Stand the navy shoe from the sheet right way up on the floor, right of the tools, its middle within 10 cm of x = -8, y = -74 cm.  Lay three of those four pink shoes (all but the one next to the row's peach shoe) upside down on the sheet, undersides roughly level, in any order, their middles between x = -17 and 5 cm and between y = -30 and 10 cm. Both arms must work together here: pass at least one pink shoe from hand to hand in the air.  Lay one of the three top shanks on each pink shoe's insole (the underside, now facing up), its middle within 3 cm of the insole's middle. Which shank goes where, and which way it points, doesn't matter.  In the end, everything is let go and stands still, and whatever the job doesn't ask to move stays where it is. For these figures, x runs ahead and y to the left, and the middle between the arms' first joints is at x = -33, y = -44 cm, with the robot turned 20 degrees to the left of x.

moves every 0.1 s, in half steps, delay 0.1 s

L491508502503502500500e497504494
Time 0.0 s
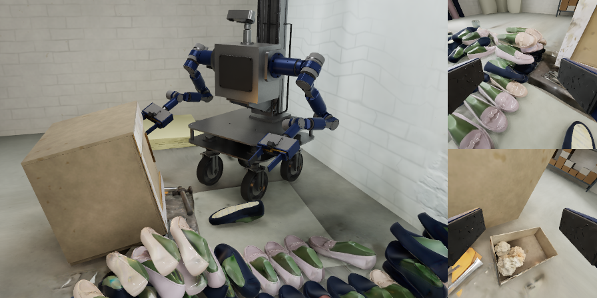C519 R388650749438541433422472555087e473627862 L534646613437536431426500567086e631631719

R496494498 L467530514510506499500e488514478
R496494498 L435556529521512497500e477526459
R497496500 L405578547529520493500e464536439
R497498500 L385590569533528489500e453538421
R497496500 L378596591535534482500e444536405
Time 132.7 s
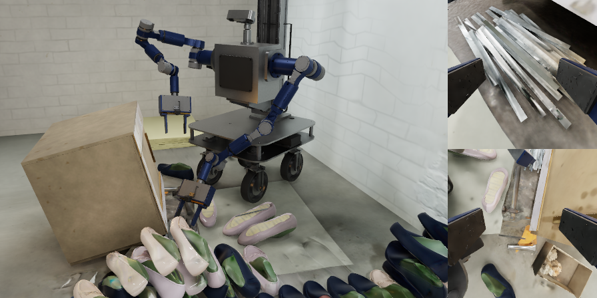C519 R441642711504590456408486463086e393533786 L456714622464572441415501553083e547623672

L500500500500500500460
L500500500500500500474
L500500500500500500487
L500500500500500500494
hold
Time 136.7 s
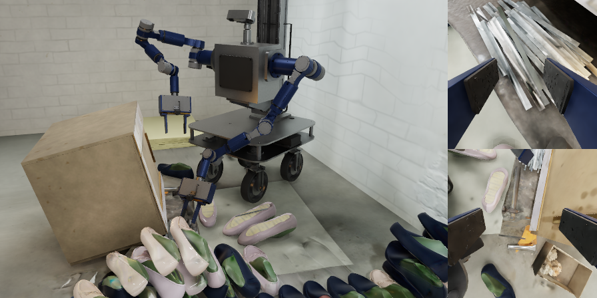C519 R441642711504590456408486463086e393533786 L460714623472577442411502545051e546623673

L497502500
L497506500
hold
hold
hold
hold
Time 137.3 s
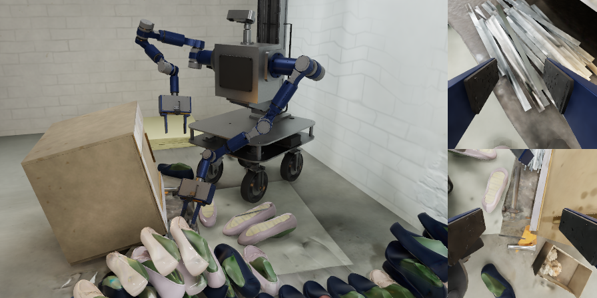C519 R441642711504590456408486463086e393533786 L460714623472577442411501545051e545622673

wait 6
L500502500
hold
hold
hold
hold
hold
L500500500500500500465
L500500500500500500465
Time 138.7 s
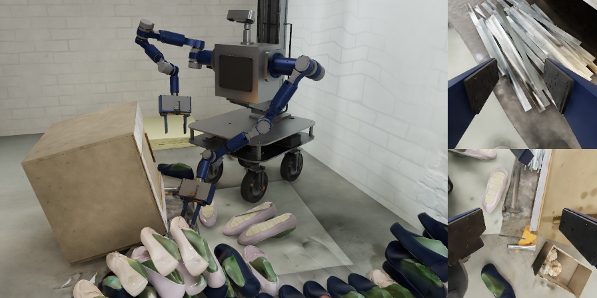C519 R441642711504590456408486463086e393533786 L460715623472577442411501545041e545622673

L500500500500500500487
hold
hold
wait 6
L500502500
L500504500
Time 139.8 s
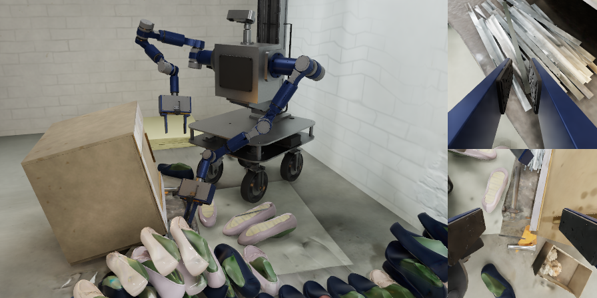C519 R441642711504590456408486463086e393533786 L460715623472577442411501545018e545621673

hold
hold
hold
hold
L500500500500500500495
L499500501500500500495
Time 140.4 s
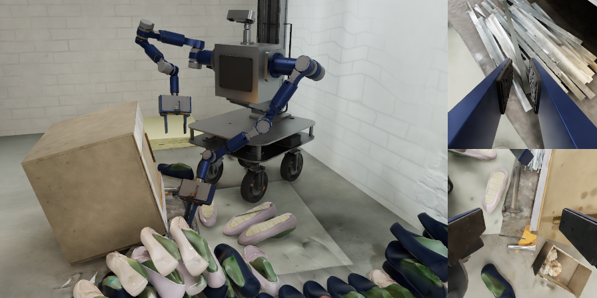C519 R441642711504590456408486463086e393533786 L460715623472577442411501545016e544621673

L500500500500500500495
L500500500500500500495
L500502500499500499495
L500500500500500500495
L499498501500500500495
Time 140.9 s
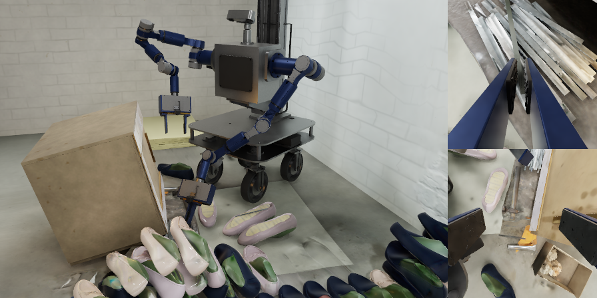C519 R441642711504590456408486463086e393533786 L459715623472577442411501545007e544621674

L501502501500500500495
L500500500500500500495
L500500500500500500495
L500500500500500500508
hold
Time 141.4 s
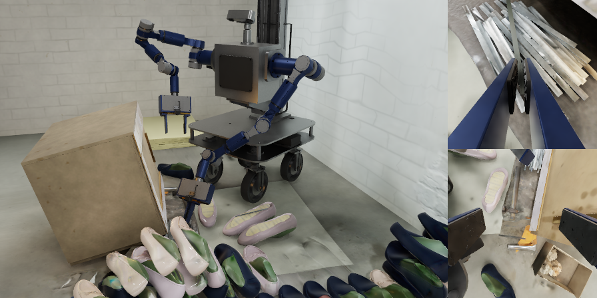C519 R441642711504590456408486463086e393533786 L459714623471576442411501545007e544621674

hold
hold
L501492499500500500490
L503484500
L511474501509496495494
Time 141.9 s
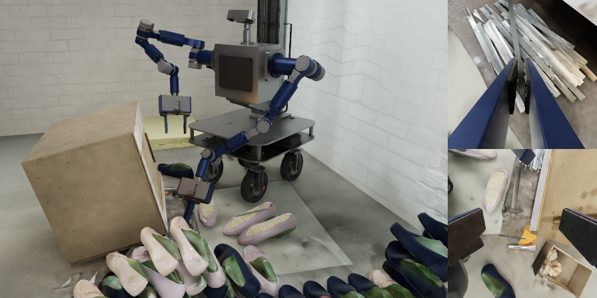C519 R441642711504590456408486463086e393533786 L458712623471576442411501545006e545622673

L520464501517492492494
L528456504525492491494
L537454505527494489494
L544448504519502491494
L544440504512510495494
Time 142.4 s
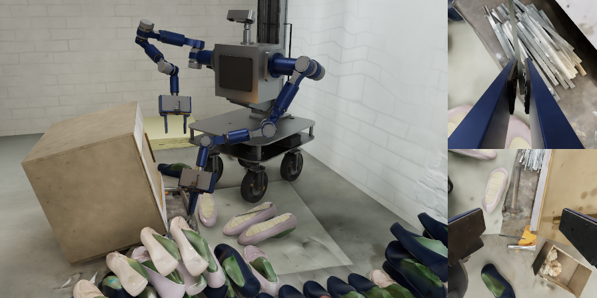C519 R441642711504590456408486463086e393533786 L465701624480587455409501542006e551625670

L554442503510516493494
L555440501509520495494
L555440501507520496494
L554440503507520496495
L554438503507520496494
